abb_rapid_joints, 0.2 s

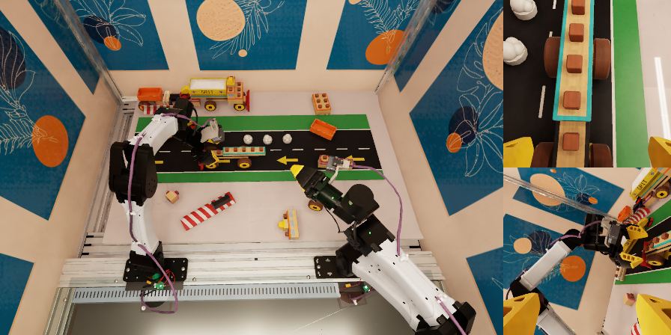R joints 32 26 22 6 -15 68, 204 -129 274, 69 73 2, 28 -24 -93, 65. L joints -11 118 93 -56 41 73, 394 121 100, -1 -67 -74, -100 -4 4, 75. Camera -166 -1 943, 50 -1 -87, -1 -100 0
T_ROB_R: MoveAbsJ [32.0,25.7,21.9,5.6,-14.7,68.4], vmax, fine, tool0;
T_ROB_R: g_MoveTo 65.0;
T_ROB_L: MoveAbsJ [-10.8,117.7,93.0,-56.0,41.3,72.7], vmax, fine, tool0;
T_ROB_L: g_MoveTo 75.1;

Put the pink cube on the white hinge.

T_ROB_L: MoveAbsJ [-11.0,110.3,91.2,-60.8,31.2,63.9], vmax, fine, tool0;
T_ROB_L: g_MoveTo 76.4;
